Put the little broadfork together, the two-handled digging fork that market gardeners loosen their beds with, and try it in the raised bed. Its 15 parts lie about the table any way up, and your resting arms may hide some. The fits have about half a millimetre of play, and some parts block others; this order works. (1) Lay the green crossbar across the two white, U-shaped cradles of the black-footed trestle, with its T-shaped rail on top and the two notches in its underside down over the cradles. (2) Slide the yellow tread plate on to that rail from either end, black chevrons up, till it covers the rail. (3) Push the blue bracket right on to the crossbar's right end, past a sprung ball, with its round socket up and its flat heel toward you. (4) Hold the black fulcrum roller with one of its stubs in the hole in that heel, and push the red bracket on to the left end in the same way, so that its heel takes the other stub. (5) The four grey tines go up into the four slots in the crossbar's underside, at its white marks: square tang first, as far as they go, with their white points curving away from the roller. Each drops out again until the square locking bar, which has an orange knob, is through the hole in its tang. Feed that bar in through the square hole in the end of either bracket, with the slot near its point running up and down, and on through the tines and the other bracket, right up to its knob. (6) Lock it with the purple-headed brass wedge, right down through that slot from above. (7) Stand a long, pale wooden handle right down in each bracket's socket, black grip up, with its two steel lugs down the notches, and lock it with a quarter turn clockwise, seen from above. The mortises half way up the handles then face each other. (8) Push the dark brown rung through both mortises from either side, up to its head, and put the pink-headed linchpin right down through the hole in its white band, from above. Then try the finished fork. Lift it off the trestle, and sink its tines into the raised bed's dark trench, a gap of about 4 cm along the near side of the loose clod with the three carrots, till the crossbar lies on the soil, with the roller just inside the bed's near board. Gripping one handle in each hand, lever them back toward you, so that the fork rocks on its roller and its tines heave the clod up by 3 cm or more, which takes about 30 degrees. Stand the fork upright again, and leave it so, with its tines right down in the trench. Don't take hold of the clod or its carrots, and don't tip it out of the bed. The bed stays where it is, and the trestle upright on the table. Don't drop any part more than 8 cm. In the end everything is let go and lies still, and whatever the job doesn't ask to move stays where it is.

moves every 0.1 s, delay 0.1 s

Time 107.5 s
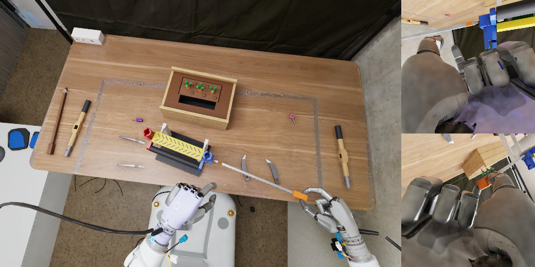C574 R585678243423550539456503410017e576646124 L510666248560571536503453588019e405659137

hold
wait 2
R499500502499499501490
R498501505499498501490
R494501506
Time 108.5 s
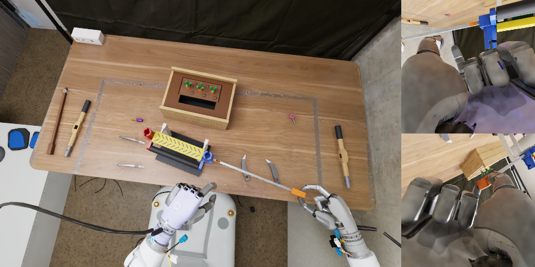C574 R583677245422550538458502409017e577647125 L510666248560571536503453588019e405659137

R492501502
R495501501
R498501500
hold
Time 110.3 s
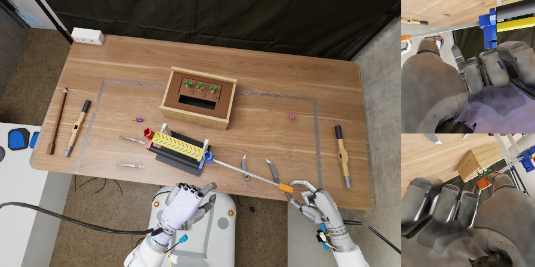C574 R573678249422550538457502409017e573649123 L510666248560571536503453588019e405659137

hold
hold
hold
R491500504
R482500507
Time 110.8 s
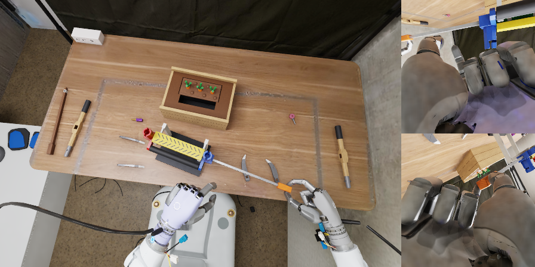C574 R572678250422550538457502410017e572649123 L510666248560571536503453588019e405659137

R478499508
R481499507
R485499505
R491499503
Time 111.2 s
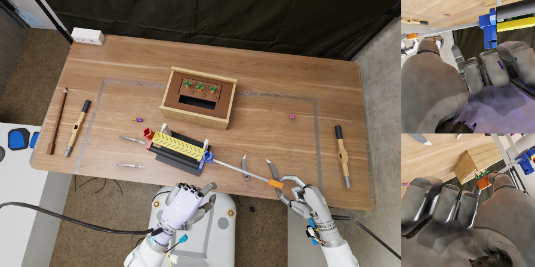C574 R565678253422550538457501410017e570650123 L510666248560571536503453588019e405659137

R493499502
R492499502
R491499503
R492499503
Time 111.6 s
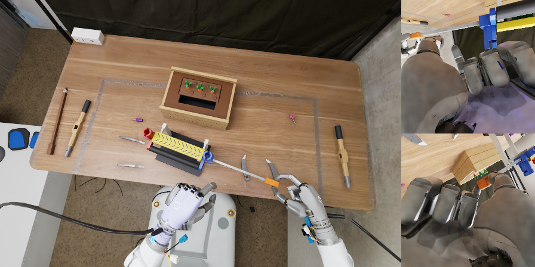C574 R562678254422550538457501410017e569651122 L510666248560571536503453588019e405659137

R492499503
R492499503
R494499502
R497499501
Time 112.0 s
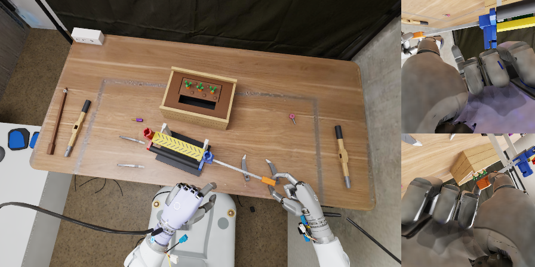C574 R559678255422550538457501410017e568651122 L510666248560571536503453588019e405659137

hold
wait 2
R500499500500500499517
R500499500500500499517
R500500499500500500513
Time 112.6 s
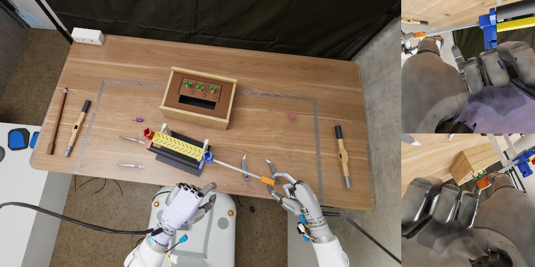C574 R559677255422550538458502409022e568651122 L510666248560571536503453588019e405659137

R501501499
R501501499
R502501499
R502501499
R507495497 L485510507499498503505
R512488494 L469520514498497506505
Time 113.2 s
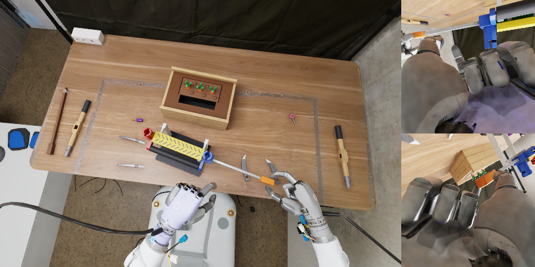C574 R559677255422550538458502409029e568651122 L510666249559572536503453588020e404658137

R515484493 L454530518498497512500
R515484493 L447533518498498516500
R514484493 L444534514498499518500
R514484493 L443533511497501519500
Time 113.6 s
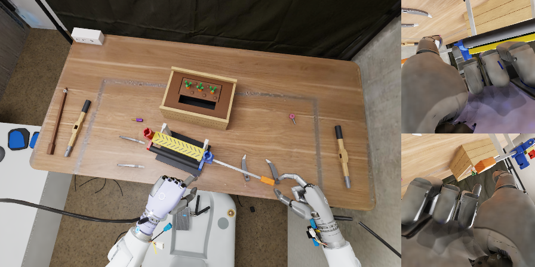C574 R564670252422549538458502409029e570648120 L492678255545582536508456590023e395656140

R509491495 L442532511495500519500
R505498498 L440529513494498519500
R501501499 L440526516492495515500
L440523519491493513500
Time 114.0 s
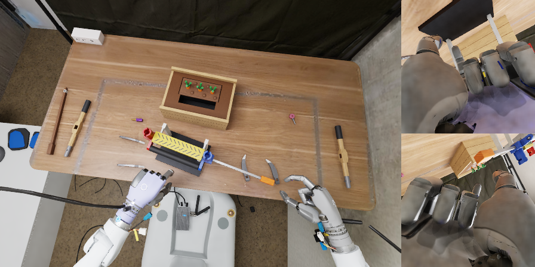C574 R566667251422550538457502410029e571647119 L469691260522593529517467593023e383650143

L439521522491490512500e485493514
L439519524492489511500
L445517521493490510500
L448515518494491510500
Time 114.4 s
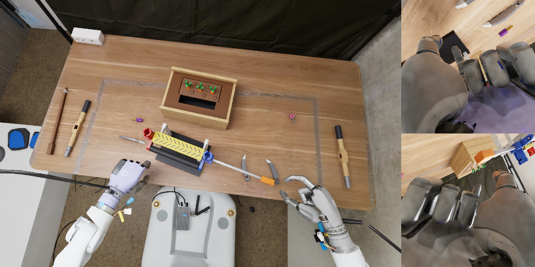C574 R566667251422550538457502410029e571647119 L446699268503598518508482598023e378648148

L458511514495493509500
L465508511497495508500
L481504506499498505500
L493502502
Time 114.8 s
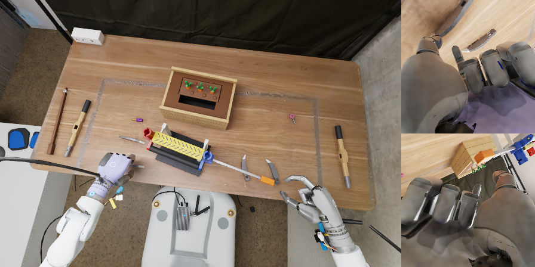C574 R567667251422550538457502410029e572646119 L431704273491599512501488599023e376647152

L499501500
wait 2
L498511501
L497522503499499500500
L498528502
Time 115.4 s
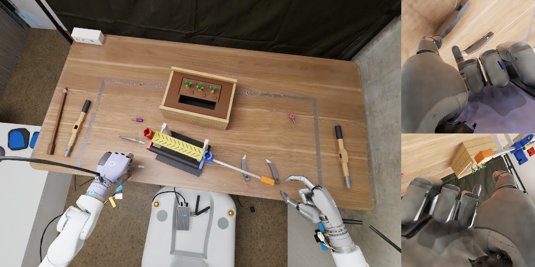C574 R567667251422550538457502410030e572646119 L429706274489599511501489599023e376648153

L499527503
L500518501499500500492
L500510501500500500492
L501503501500500500482
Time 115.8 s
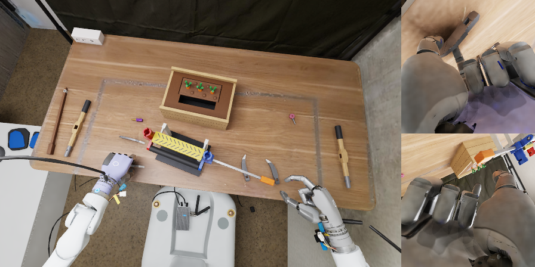C574 R567667251422550538457502410030e572646119 L428715274489599510500489599018e378650154

L500502500500500500485
hold
hold
hold
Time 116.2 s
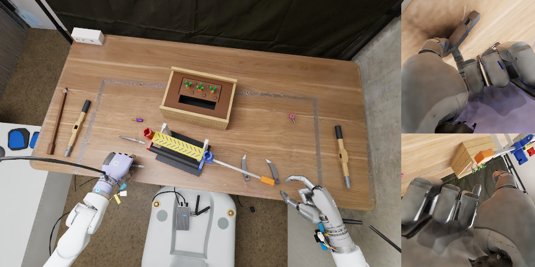C574 R567667251422550538457502410030e572646119 L429715275489599511500489599006e378650154

L500495499
L500489499
L501476500
L500467501
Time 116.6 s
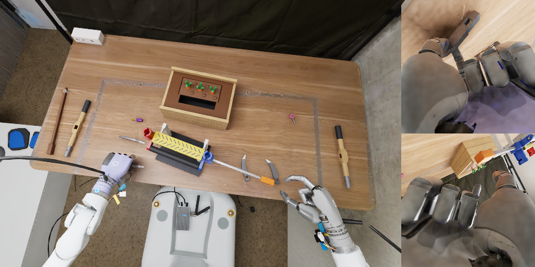C574 R567667251422550538457502410030e572646119 L429713274489599510500490599006e377649154

L500476502
L500490502
hold
hold
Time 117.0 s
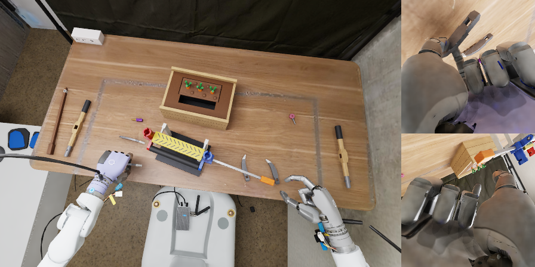C574 R567667251422550538457502410030e571647119 L429706275489599511500489599006e376648154

hold
R498513501499500500505 L516492493504508505497
R496526501498501501505 L533484487509516511497
R496520501 L549476480514523514497
R497506501 L553471477518525515497
R499499502 L552466478522524516497
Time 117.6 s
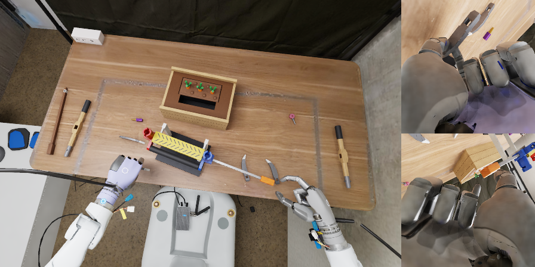C574 R566674251422550537457499410033e570648120 L441697270478593531525475593006e373644154

L549463480525523515497
L543463485527522513497
L536466490528520513497
L530477492528519513497
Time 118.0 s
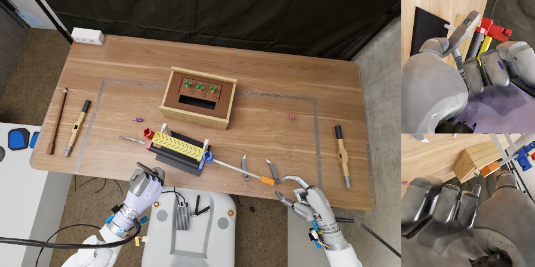C574 R566674251422550537457499410033e570648120 L460681265477567571560452565006e369640153

L527487492528520513497
L524504490526522514497
L522515489525524516497
L519529488522525518497
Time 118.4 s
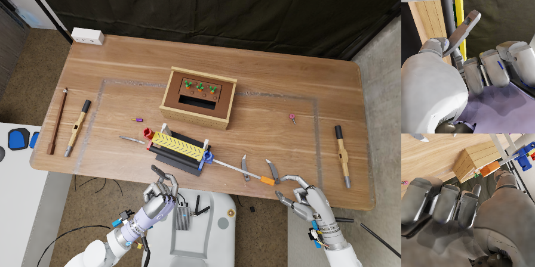C574 R566674251422550537457500410033e570648120 L471676261495529596583448521005e368640156

L517535489521525518497
L518539494520525519497
L521541499520525520497
L524531508519521517497
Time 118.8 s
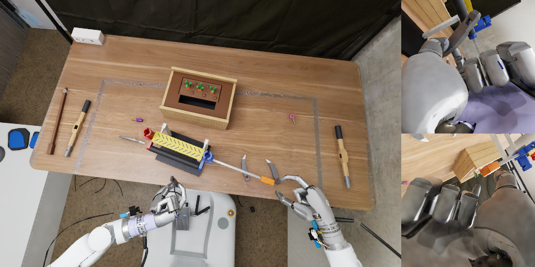C574 R566674251422550537457500410033e570648120 L480690255528502596592472474005e370643165

L526522515517517514497
L517508512510509507497e509508527
L506501507503502501497e501500515
hold
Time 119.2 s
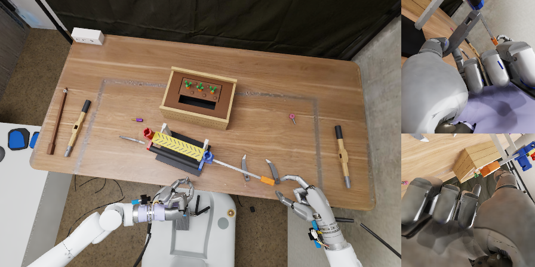C574 R566674251422550537457500410033e570648120 L488697258546490588588493453005e374648176

hold
hold
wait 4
R495503502
R490506504
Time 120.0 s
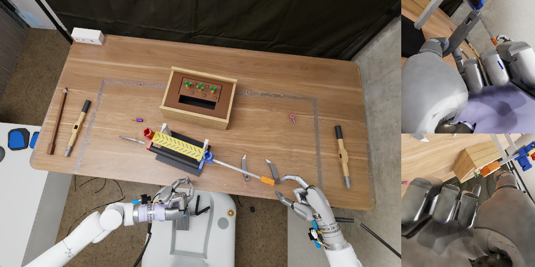C574 R565674251422550537457500410034e570648120 L488698258547490588588493453005e374648177

R490505505
R491503504
R493503504
R493503503
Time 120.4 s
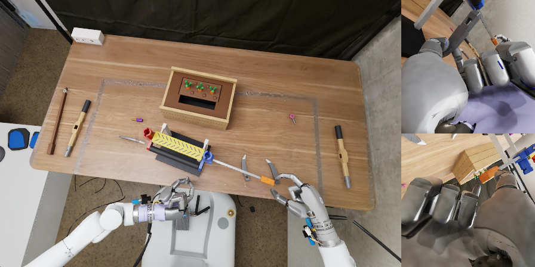C574 R562676253422550537457500410034e569650121 L488698258547490588588493453005e374648177

R494503503
R494503503
R494502503500499500492
R495502503500499500492
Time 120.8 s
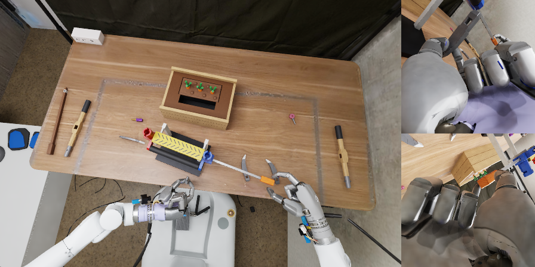C574 R560678254422550537457500410033e568651121 L488698258547490588588493453005e374648177

R498501502500500500469
R499500500500500500473
R500500500500500500485
R500500500500500500485
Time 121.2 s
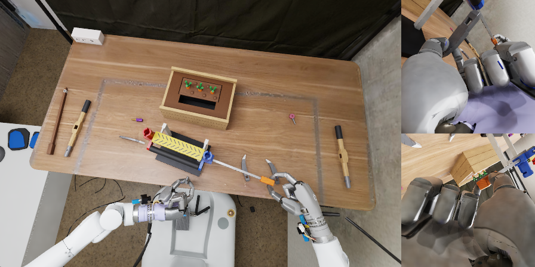C574 R559678255422550537457500410017e568651122 L488698258547490588588493453005e375648178

R500500500500500500485
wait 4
L504500510
L507500520
L510498527
L510499527500500501497e508503523
L511499526e507501525
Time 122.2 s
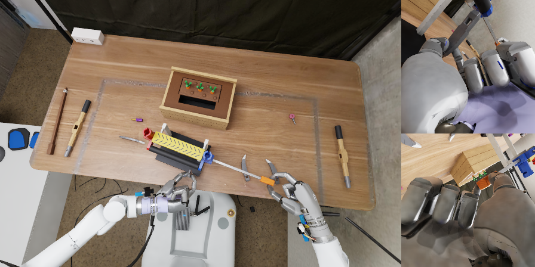C574 R559678255422550537457500410017e568651122 L491698265546491588588493453005e378651182

L511499526
L511499526
L511499526501499500497
L506499516
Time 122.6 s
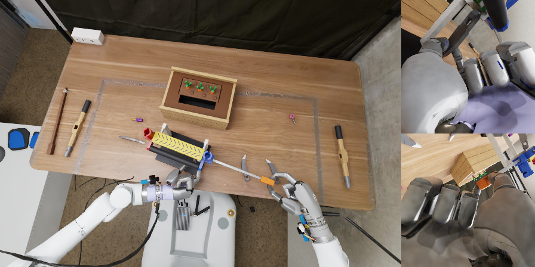C574 R559678255422550537457500410017e568651122 L495698276546491588588494453005e382652190

L503499504e499497509
Le497495506
hold
L502499499
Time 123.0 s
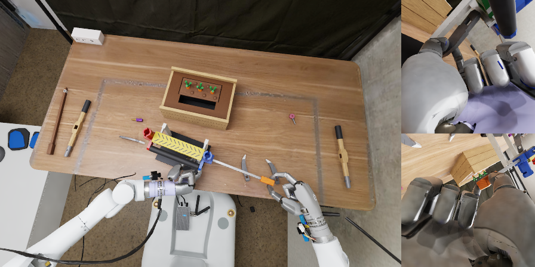C574 R559678255422550537457500410017e568651122 L495698278546491589589494454005e383652193

hold
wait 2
R509500496
R518499492
R522499491
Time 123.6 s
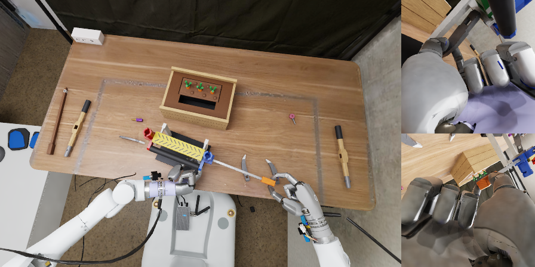C574 R561678254421550537457500410017e568651122 L496698278546491588588494454005e383652193

R519500493
R515500494
R509500496
R508500497
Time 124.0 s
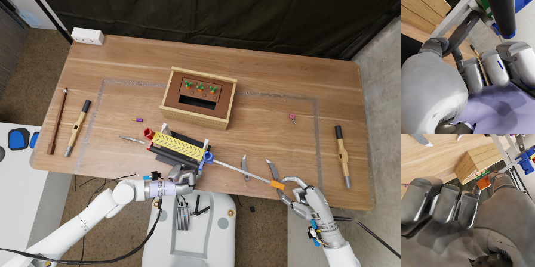C574 R567678251422550537457500410017e571649122 L496698278546491588588494454005e383652193

R508500497
R509500497
R508499497
R508499497
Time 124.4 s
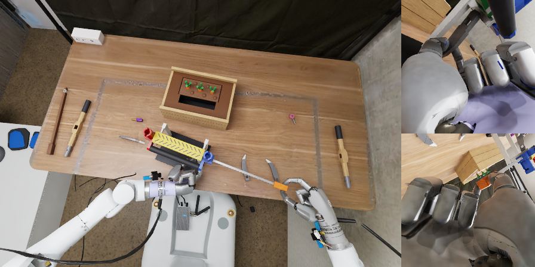C574 R570678250422550537457500410017e572649122 L496698278546491588588494454005e383652193

R508499497
R506500498
R503500499
hold
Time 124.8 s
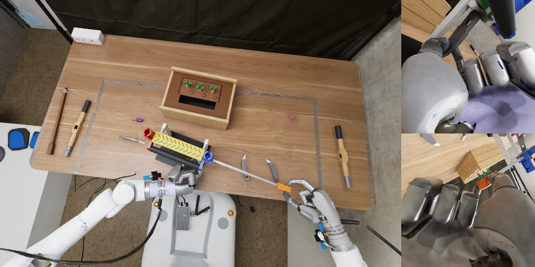C574 R572678249422550537457500410017e572648122 L496698278546491588588494454005e383652193

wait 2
L500498502502500500497
L501495505504499499497
L501495507507499498497
L501495506509499497497
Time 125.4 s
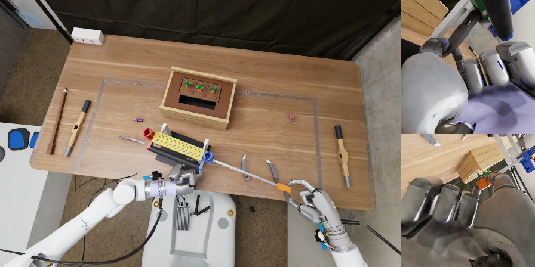C574 R572678249422550537457500410017e572648122 L496696279546486588588495453005e384652193

L501495506507499497497e503498511
L501494504506500497497e501496513
L501493503505501499497
L500494502504500499497
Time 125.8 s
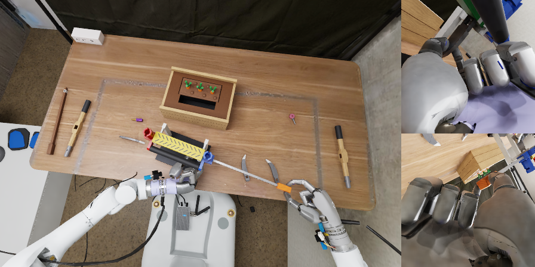C574 R572678249422550537457500410017e573648122 L497693281544475586589496454005e385652196

L500492501
L500492500e493492507
L500491500e491490508
L500492499
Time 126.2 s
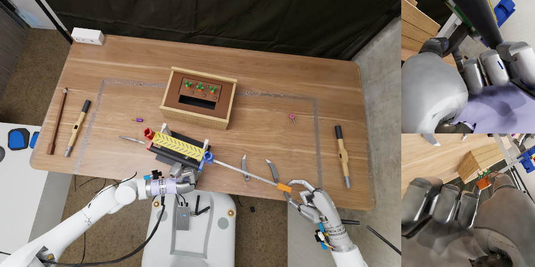C574 R572678249422550537457500410017e573648122 L497690282543472586589496454005e384651198

L500495499
L500498500
hold
hold
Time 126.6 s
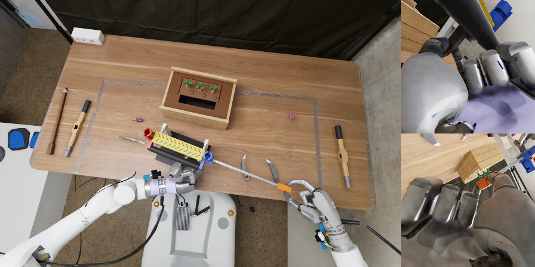C574 R572678249422550537457500410017e572648122 L497689281544473586589496454005e383650199

R494500502500500499490
R488499505
R490500503
R490501502
R490501503
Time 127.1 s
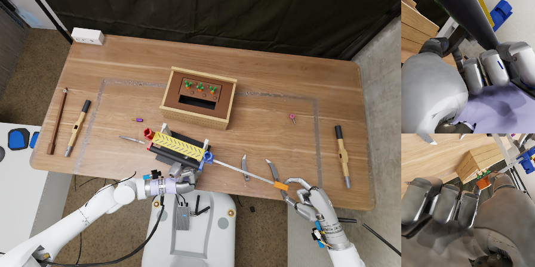C574 R569677251422551537457500410017e572649122 L497689281543473586589496454005e383649199

R489501503
R493501501
R494501501
R493501502501500500490
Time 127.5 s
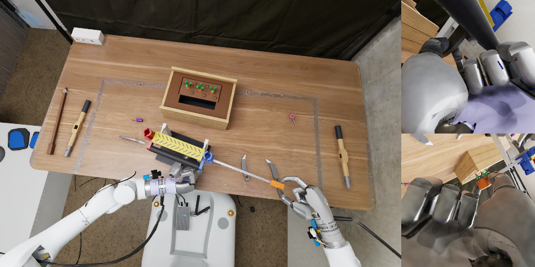C574 R566677252422551537457500410017e570649122 L497688281544473586589496454005e383649199

R491501502
R491501502
R493501502
R495501501
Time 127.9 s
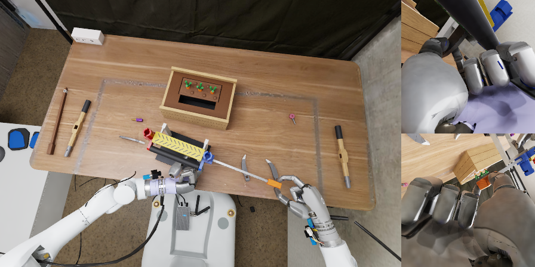C574 R564677252422550538457501410017e569650122 L497688281544473586589496454005e383649199

R497500500
R498500500
R498501500
R498501500
R498501500
R498501500
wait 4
R499500499500500499518 L500500500500500500517
R500500499500500499518 L500500500500500500517
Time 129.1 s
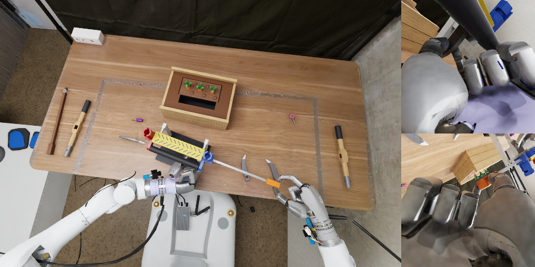C574 R563678253422550538457501410017e569650122 L497689282544473586589496454006e383649199

R501500499500500500512 L500500500500500500511
L499502500
L499502500
hold
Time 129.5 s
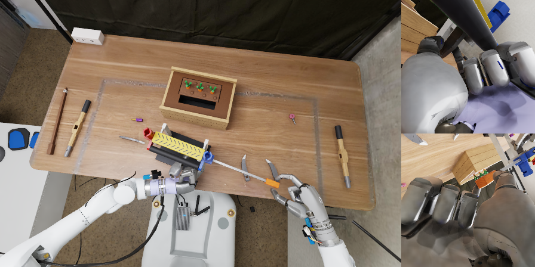C574 R563678253422551538457502410030e569650121 L497688281544472586588496454018e382649198

L499502500
R506493497 L493501489
R511486495 L487500478
R514483494 L485501471
R514483494 L486501470
R514484493 L488500469498501499500e482486489
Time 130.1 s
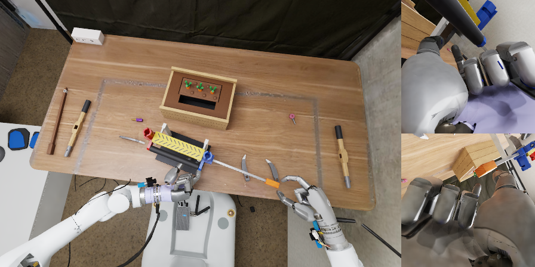C574 R567672251422550538457501410030e571648120 L493687274543472586589496454018e377646194

R514483493 L490500466497501498500e484486490
R509490496 L496499454490501494506
R503497499 L501498443484501490506
L499490435478498484500
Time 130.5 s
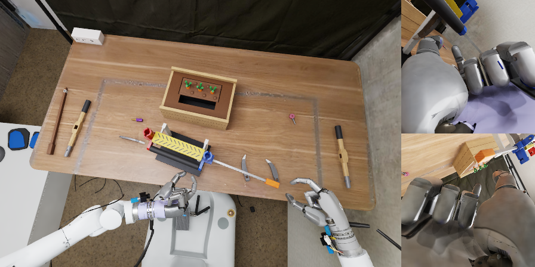C574 R571667249422550538457502410030e573645118 L489685259542477588588486455022e370641188

L493482434473494480500
L481479450469486479500
L470478469467479479500
L457488497471475484500
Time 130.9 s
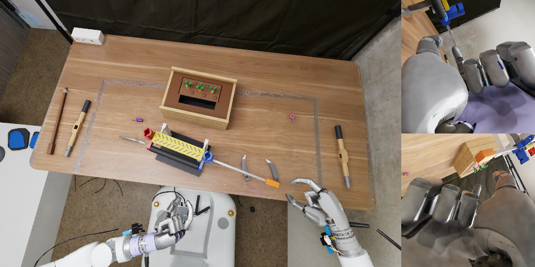C574 R571667249422550538457502410030e573645118 L483677240524503597584448481023e364636177

L450499516474473488500
L447510531480474494500e493487490
L450513535485477497500e496491494
L451518540488481500500
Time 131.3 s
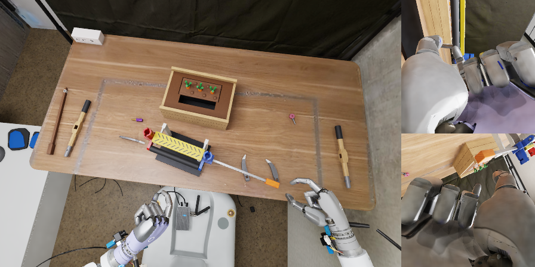C574 R571667249422551538457502410030e573645118 L463678249489535593572438531023e360629172

L454518542490484502500
L456518547491486502500
L459519550491487501500
L461521553490488500500e501500511
